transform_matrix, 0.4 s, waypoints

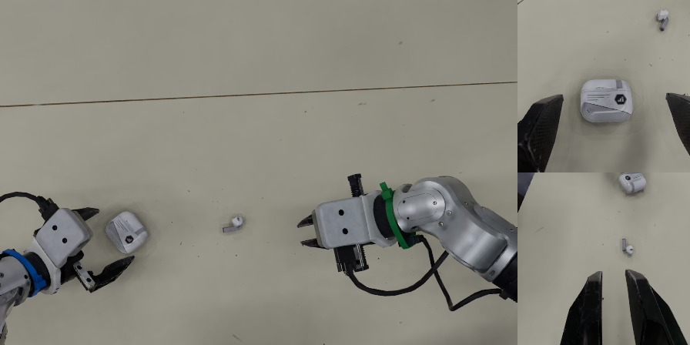R 239 -49 136, -2 74 -67, 97 17 16, 14. L 260 208 59, 46 -65 -60, -81 -59 2, 75. Camera 81 17 940, 28 -1 -96, -4 -100 0
right matrix: -0.231 0.973 -0.023 0.239 0.648 0.171 0.743 -0.049 0.726 0.156 -0.669 0.136; gripper: 0.014
left matrix: 0.367 -0.807 0.463 0.260 -0.474 -0.590 -0.654 0.208 0.800 0.021 -0.599 0.059; gripper: 0.075

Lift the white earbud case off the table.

right matrix: -0.231 0.973 -0.023 0.239 0.646 0.171 0.744 -0.049 0.727 0.157 -0.668 0.136
left matrix: 0.380 -0.791 0.479 0.257 -0.478 -0.612 -0.630 0.218 0.792 0.011 -0.611 0.053; gripper: 0.076
